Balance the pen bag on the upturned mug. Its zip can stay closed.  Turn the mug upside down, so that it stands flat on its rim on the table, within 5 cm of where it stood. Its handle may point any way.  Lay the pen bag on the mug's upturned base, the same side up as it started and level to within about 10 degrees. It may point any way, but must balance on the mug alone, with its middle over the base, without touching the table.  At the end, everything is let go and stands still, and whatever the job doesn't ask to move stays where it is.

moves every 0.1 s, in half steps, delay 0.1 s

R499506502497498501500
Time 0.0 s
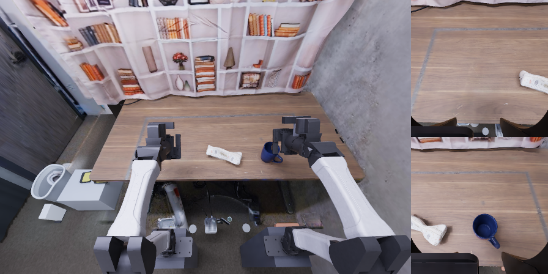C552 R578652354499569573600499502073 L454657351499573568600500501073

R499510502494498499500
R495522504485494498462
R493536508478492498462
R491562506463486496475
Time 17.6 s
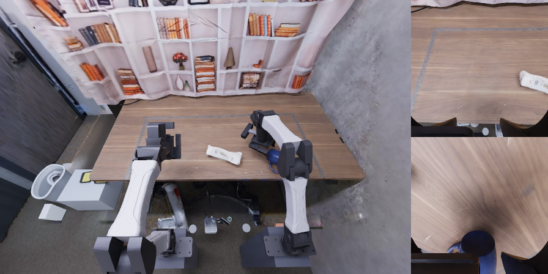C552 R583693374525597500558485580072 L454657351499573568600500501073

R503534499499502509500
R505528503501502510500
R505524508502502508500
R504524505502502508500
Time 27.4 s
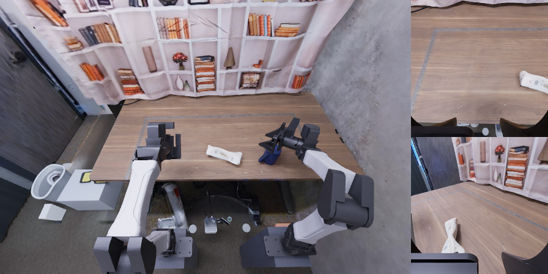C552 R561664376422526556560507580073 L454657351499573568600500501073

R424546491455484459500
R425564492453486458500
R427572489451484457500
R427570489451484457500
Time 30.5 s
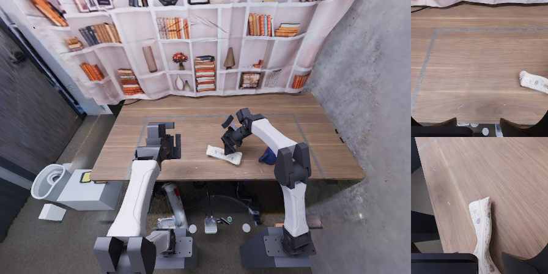C552 R521689374437577506542528587073 L454657351499573568600500501073

R475542515505504503500
R484548507503504502500
R493552496499504502494
R496552491497504501494
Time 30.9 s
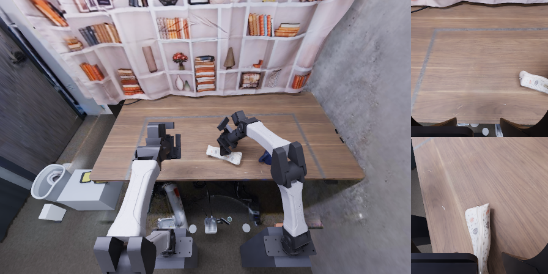C552 R518693376436576508541525588071 L454657351499573568600500501073

R495540492497504501485
R496528495497504501491
R498520496497504501483
R499518495496504500494
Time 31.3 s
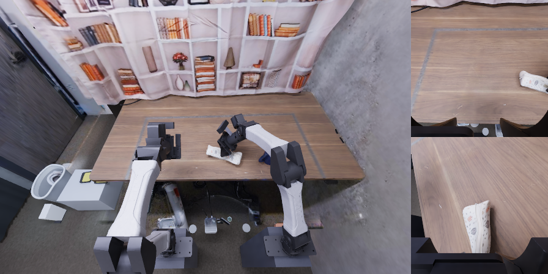C552 R518696376436576509541524588051 L454657351499573568600500501073

R500518493496504500494
R501518491496504500505
R501516491496504500500
R501510494
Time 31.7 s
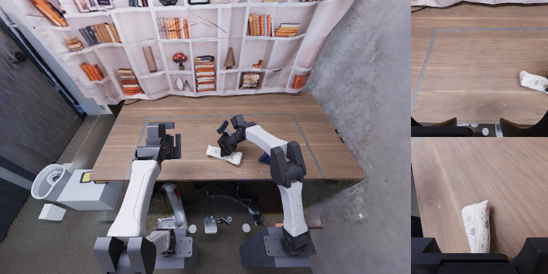C552 R518698375436576508542526587045 L454657351499573568600500501073

hold
hold
hold
R501500498500500500492
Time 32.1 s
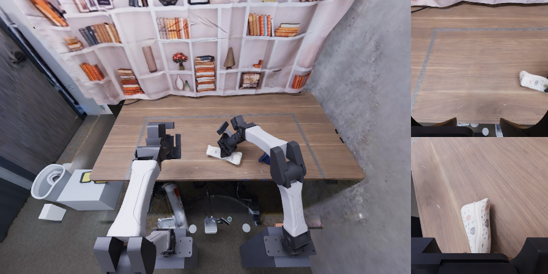C552 R517698375436576509543526587045 L454657351499573568600500501073

R501500498500500500492
R501498498500500500483
R500496500500500500483
R500496500500500500483
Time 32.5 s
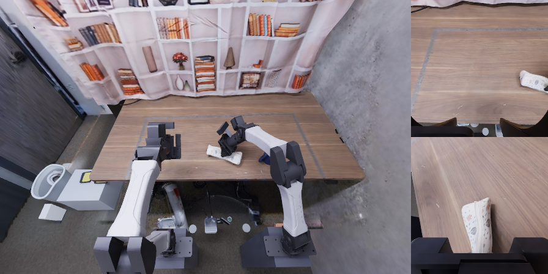C552 R518699375436576509543526586024 L454657351499573568600500501073

R500496500500500500485
R500496500500500500485
R500496500500500500486
R500496500500500500492
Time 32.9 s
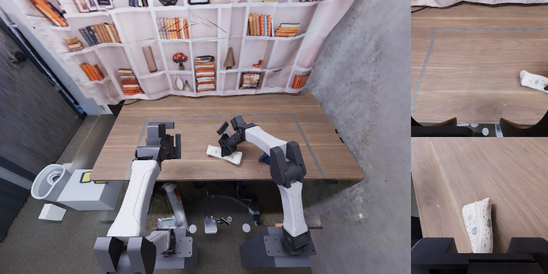C552 R518699375436576509543526586023 L454657351499573568600500501073

R500496500500500500492
R500490500500500500492
R500486500
R504470498
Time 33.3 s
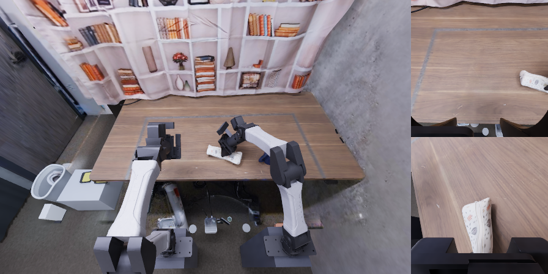C552 R518699375436576509543526586023 L454657351499573568600500501073

R507456497
R522432490500502500490
R537410485503506499490
R561390476506510501490
R580374469510514503490
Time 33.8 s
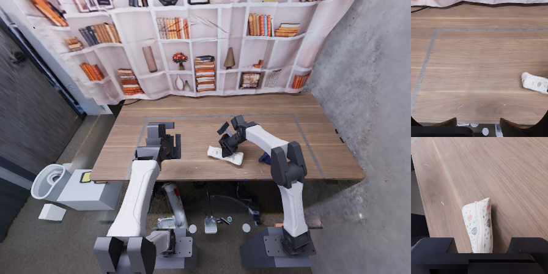C552 R520694372437578507544528585022 L454657351499573568600500501073

R603378457508518502490
R612396446503520502490
R613416437500518500490
R610428431498516499490
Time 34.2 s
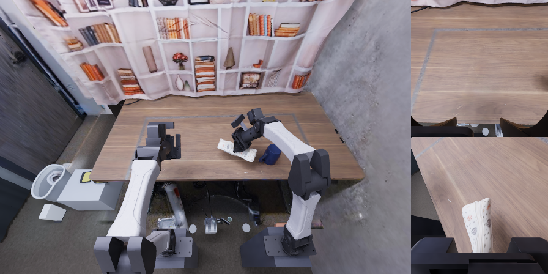C552 R537677367438576518554525580022 L454657351499573568600500501073

R609434428498514499490
R610438426499514502490
R612444423499514502490
R611450420501514503490
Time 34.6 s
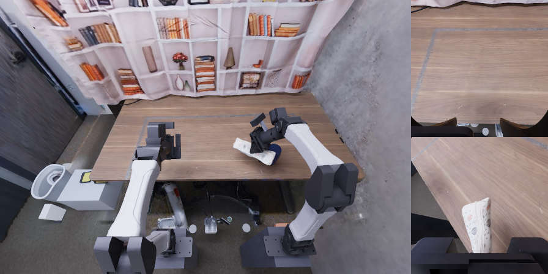C552 R556668359442577525564524573022 L454657351499573568600500501073

R607458420500514504490
R603464418500512504490
R589472425501510505490
R575478431501506505490
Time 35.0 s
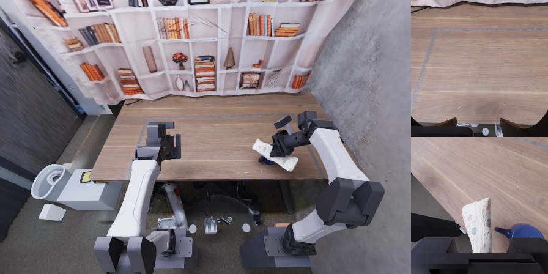C552 R576664350447578533574524563022 L454657351499573568600500501073

R546482444501500505490
R527484455503498507490
R507486469503496507490
R496484476506494506490
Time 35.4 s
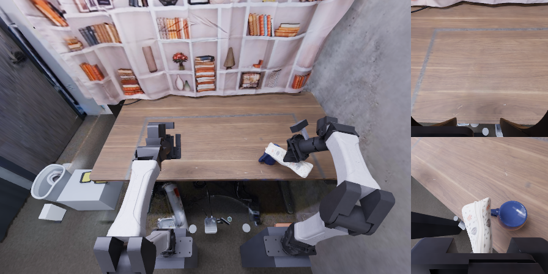C552 R584663345448578533576525560022 L454657351499573568600500501073

R490484482506494506490
R490482485506496506490
R492484486506498506490
R492484486506498506490
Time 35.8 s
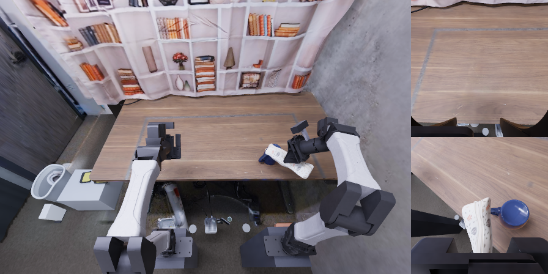C552 R584663344446578533574525562022 L454657351499573568600500501073

R493486489504498505490
R494490494
R497496498
hold
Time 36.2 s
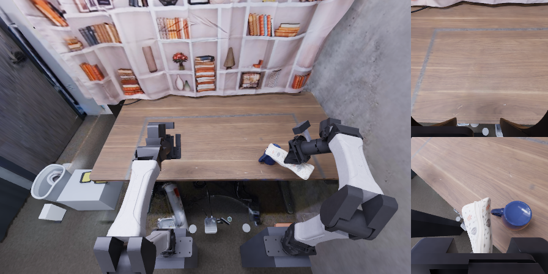C552 R583661342444576534573526563022 L454657351499573568600500501073

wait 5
R503502511
R502502520
R503506542502502497490
R504508563
R507512589503504495490
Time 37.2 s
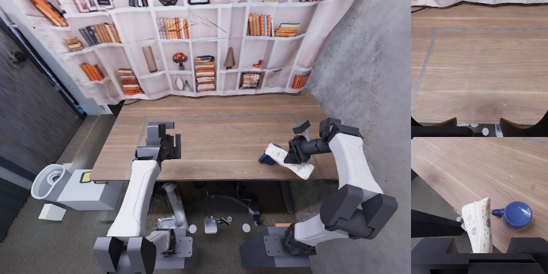C552 R583661344444576534573526563022 L454657351499573568600500501073

R509514606506504494490
R507512589506504494490
R511514591504506493490
R510514588504506493490
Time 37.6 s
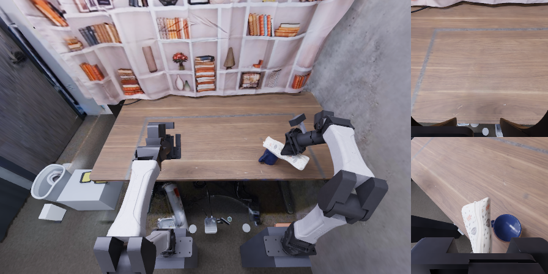C552 R583663356444575534573526563022 L454657351499573568600500501073

R509514582504504493490
R508522572502504492490
R506524564502504492490
R506522560502504492490
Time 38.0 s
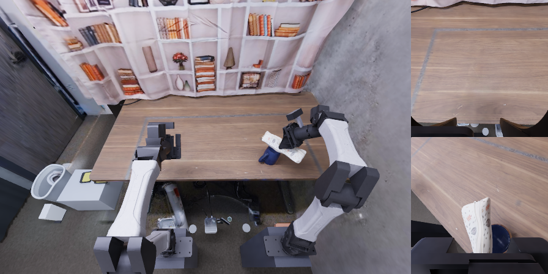C552 R584664365445576535574524563022 L454657351499573568600500501073

R506528552501504494490
R505528543503504495490
R505530538503504495490
R504526533501504494490
